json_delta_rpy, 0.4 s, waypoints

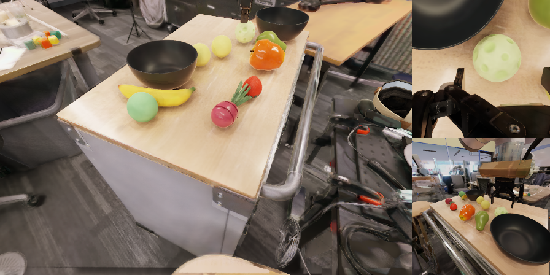R 555 -215 74, 1 -1 -100, -16 99 -1, 88. Camera 389 460 294, 27 -60 -75, -92 -40 -1

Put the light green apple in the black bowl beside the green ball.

{"arm": {"position": {"x": -2.9, "y": -2.0, "z": -29.7}, "rotation": {"roll": 0.8, "pitch": 0.4, "yaw": 5.3}}}
